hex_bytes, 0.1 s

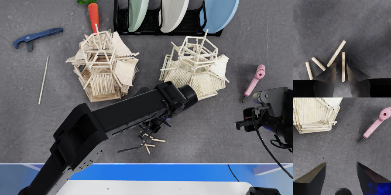R 305 678 250, -12 82 56, 98 0 21, 43. L 35 835 271, -17 98 13, 64 1 77, 15. Camera 848, 2 92 39, 100 -2 0

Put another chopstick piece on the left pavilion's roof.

80080080080080080084F800800800800800800FFF
